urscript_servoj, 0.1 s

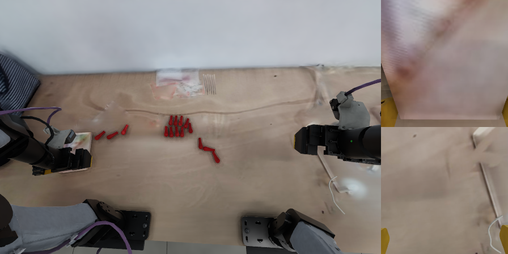R joints -24 63 56 -67 -5 -18, 204 -305 152, 29 -3 -96, -10 -99 0, 92. L joints 48 89 47 -49 0 37, 156 403 18, -1 -2 -100, 19 -98 2, 87. Camera 53 2 555, 43 4 -90, 4 -100 -2
servoj([-0.4200, 1.1008, 0.9818, -1.1665, -0.0912, -0.3095]) # right
rq_move(3) # right
servoj([0.8433, 1.5556, 0.8183, -0.8495, 0.0045, 0.6492]) # left
rq_move(16) # left

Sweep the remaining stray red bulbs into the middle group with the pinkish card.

rq_move(0) # right
servoj([0.8463, 1.5602, 0.8186, -0.8290, 0.0046, 0.6476]) # left
rq_move(61) # left
